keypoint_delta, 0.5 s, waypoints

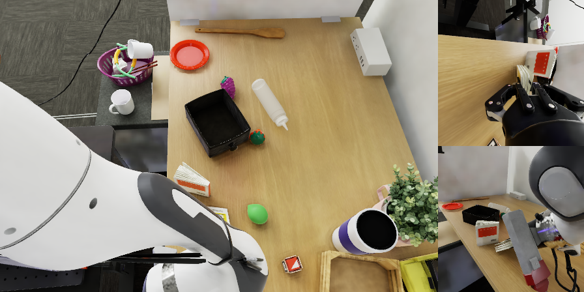R -20 714 133, -6 70 71, 3 -71 71, 24. Camera 777, 2 90 44, 100 -2 0

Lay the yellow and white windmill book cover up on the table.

R502506497499527475503470529
